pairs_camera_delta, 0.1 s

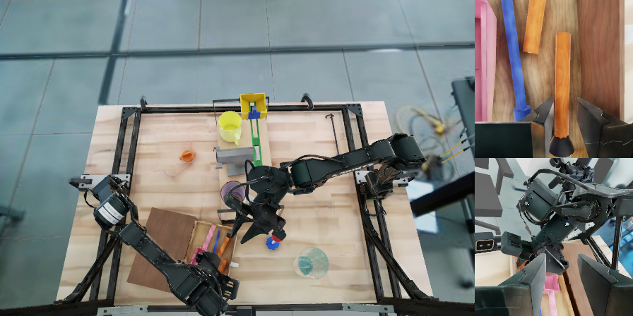R 4 206 756, -59 80 12, -80 -56 -24, 29. L -63 397 933, 31 30 90, 92 16 -37, 20. Camera 1036, -2 -40 -92

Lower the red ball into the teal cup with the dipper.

R: position x=+0 y=+0 z=+0 rotation rx=+0.0 ry=+0.1 rz=+0.0 grip=+1 | L: position x=+0 y=-8 z=-18 grip=-1
